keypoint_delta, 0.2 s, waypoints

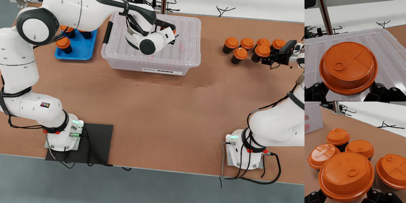R 738 938 707, -52 60 60, 75 0 66, 72. L 95 808 747, 32 60 73, 92 0 -40, 73. Camera 1038, 1 93 37, 100 -1 0

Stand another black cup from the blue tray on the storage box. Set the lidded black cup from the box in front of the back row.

R497541509527492531468493479 L506507502467494518539494488
